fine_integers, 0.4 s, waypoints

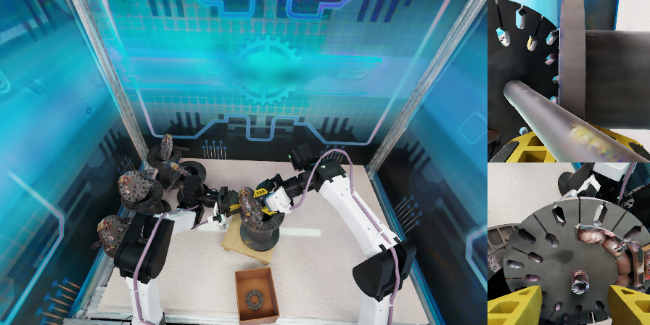R 341 2 286, -11 81 -58, 53 54 65, 44. L 367 54 226, -12 -99 0, 0 0 -100, 13. Camera -59 43 895, 68 3 -73, 5 -100 1
34080,205,28643,-6372,-24435,-12022,4427,36669,5367,22575,-1261,-21628,21579,1295

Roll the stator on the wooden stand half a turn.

34389,453,28806,-6276,-24511,-12205,4284,36384,5361,22376,-1276,-21464,21383,0
